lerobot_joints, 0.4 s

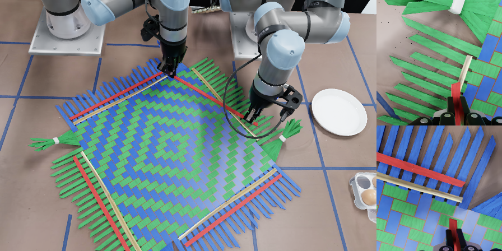R joints 131 -81 127 -137 -91 166, 245 14 57, 0 -1 -100, -82 58 0, 8. L joints -87 -96 -132 -42 90 -52, 414 260 53, 0 0 -100, 81 -58 -1, 9. Camera 870 14 802, -50 6 -87, 1 100 6
{"right_j1.pos": 131.2, "right_j2.pos": -81.0, "right_j3.pos": 127.4, "right_j4.pos": -136.9, "right_j5.pos": -91.1, "right_j6.pos": 166.4, "right_grip.pos": 10, "left_j1.pos": -87.2, "left_j2.pos": -95.8, "left_j3.pos": -131.6, "left_j4.pos": -42.3, "left_j5.pos": 90.3, "left_j6.pos": -52.0, "left_grip.pos": 10}

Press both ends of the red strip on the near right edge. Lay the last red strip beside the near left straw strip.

{"right_j1.pos": 144.9, "right_j2.pos": -70.9, "right_j3.pos": 119.0, "right_j4.pos": -138.5, "right_j5.pos": -91.0, "right_j6.pos": 199.4, "right_grip.pos": 0, "left_j1.pos": -83.2, "left_j2.pos": -99.2, "left_j3.pos": -132.2, "left_j4.pos": -38.2, "left_j5.pos": 90.0, "left_j6.pos": -28.6, "left_grip.pos": 0}
